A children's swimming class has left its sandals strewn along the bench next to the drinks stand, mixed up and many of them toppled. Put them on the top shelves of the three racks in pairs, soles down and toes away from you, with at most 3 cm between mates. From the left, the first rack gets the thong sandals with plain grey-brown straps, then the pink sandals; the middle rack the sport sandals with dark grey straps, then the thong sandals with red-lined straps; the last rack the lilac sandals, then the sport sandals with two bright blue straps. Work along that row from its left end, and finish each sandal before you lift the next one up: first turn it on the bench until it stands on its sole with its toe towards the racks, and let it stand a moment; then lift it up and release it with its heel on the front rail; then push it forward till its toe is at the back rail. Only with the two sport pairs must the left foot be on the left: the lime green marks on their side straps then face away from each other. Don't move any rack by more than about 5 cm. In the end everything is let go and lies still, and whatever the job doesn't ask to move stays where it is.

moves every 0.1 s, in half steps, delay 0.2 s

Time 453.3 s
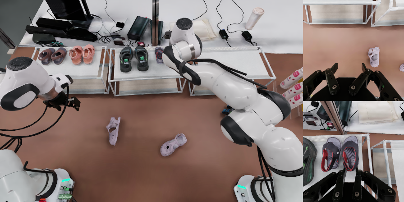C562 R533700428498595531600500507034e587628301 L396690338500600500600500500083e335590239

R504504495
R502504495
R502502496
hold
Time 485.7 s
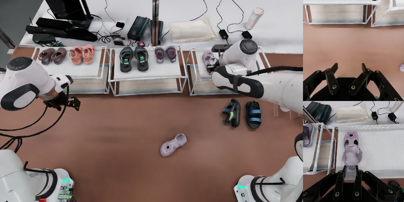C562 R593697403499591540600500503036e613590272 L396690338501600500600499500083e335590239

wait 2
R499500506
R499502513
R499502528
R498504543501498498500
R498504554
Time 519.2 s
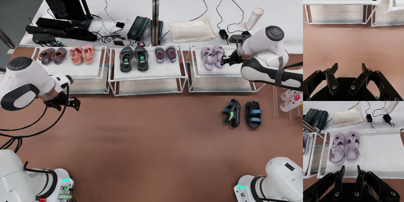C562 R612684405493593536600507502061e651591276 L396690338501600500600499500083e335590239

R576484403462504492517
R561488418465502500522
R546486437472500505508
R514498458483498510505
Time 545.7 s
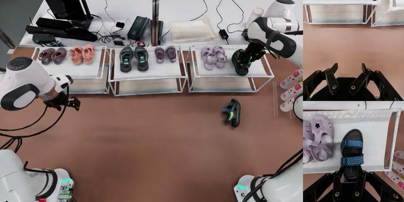C562 R638692410500600494600500500058e633602298 L396690338500600500600500500083e335590239

R500502504
R500500504503502499528
R498500504503502499528
R498498504503502499528
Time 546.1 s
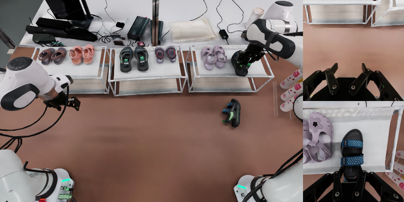C562 R638693410500600494600500500058e633602298 L396690338500600500600500500083e335590239

R498500504503502499520
R499502502503502499507
R499506502
R498506499
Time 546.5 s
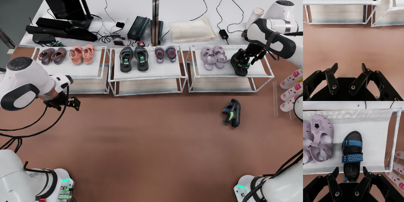C562 R638692410500600495600500500085e633602297 L396690338500600500600500500083e335590239

R498504499
hold
hold
hold
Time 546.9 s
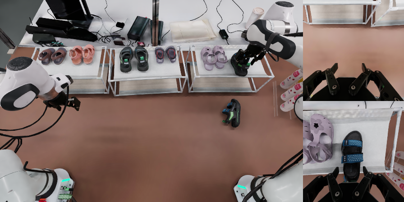C562 R638693410500600496600500499085e633602297 L396690338500600500600500500083e335590239

hold
R501498487503500499500
R502498475509500500500
R504496438520500500500
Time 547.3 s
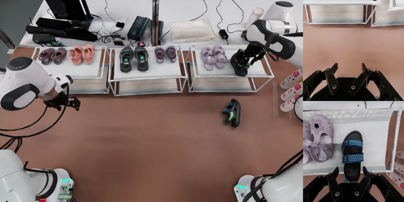C562 R638692410500600496600500499085e633600295 L396690338500600500600500500083e335590239

R501494404527498499500
R501490380533498499500
R500488368534498498500
R500488393534498498500
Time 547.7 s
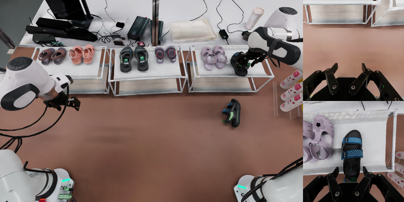C562 R638693405499600509600501498085e633594285 L396690338500600500600500500083e335590239

R499492423532496497500
R502496457526496496484
R503500479521496496484
R502502495515496496468
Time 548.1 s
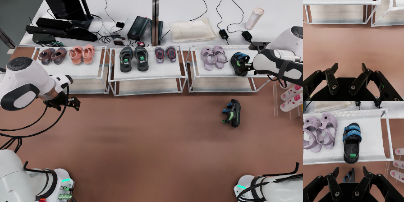C562 R637691392499597526600502498085e634585267 L396690338500600500600500500083e335590239

R504502502512496497482
R502500505511496496467
R502498505509496495482
R500496504509496495467
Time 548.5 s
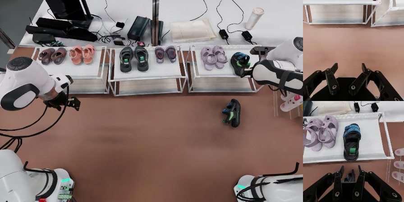C562 R637693391499594533600502498052e634584262 L396690338500600500600500500083e335590239

R501494503508496497479
R502494505510496498469
R501494507510496498484
R500494524508496497482
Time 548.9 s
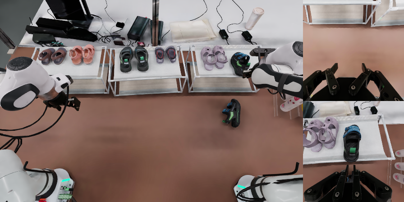C562 R637694391499593537600502498019e634584261 L396690338500600500600500500083e335590239

R500492539505496498495
R500496564
R500502588
R501508597
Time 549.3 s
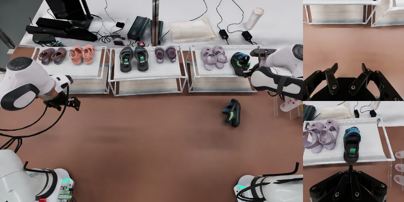C562 R637693393500591540600501498000e634584262 L396690338500600500600500500083e335590239

R501516597
R501518575
R500514555
R498508539
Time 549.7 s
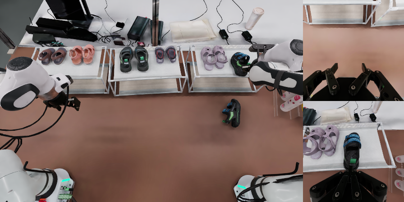C562 R638694401500591541600501498000e634586267 L396690338500600500600500500083e335590239

R499502532
R498500530
R498500530
R499500528
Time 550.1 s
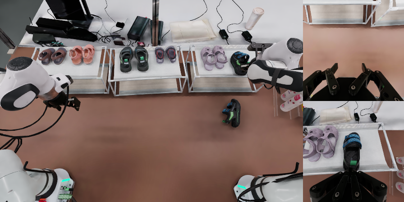C562 R638695403500591541600501498000e633587271 L396690338500600500600500500083e335590239

R499502522
R500502515
R501500507
hold
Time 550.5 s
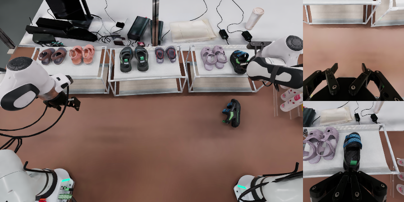C562 R637695406500591541600501499000e633588273 L396690338500600500600500500083e335590239

R500496496
R501496494
R499496493
R499496493
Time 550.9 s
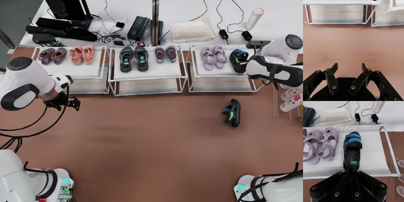C562 R637695407500591540600501499000e633588274 L396690338500600500600500500083e335590239

R499496493
R499496493
R499496493
R499496493
R499496493
R499496493
R499498493
R501498492
R501500494
R501502494
hold
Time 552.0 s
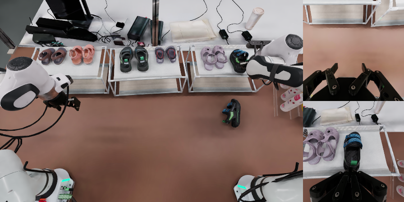C562 R637695407500591541600501500000e633588274 L396690338500600500600500500083e335590239

hold
hold
hold
hold
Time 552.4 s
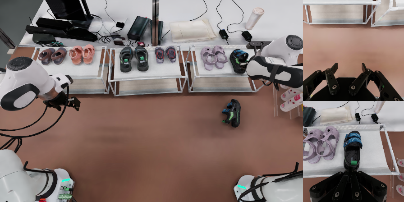C562 R637695406500592540600501500000e633588273 L396690338500600500600500500083e335590239

R501500512
R503502519
R503504538
R505508557
R505510568
R504516574
R506520566
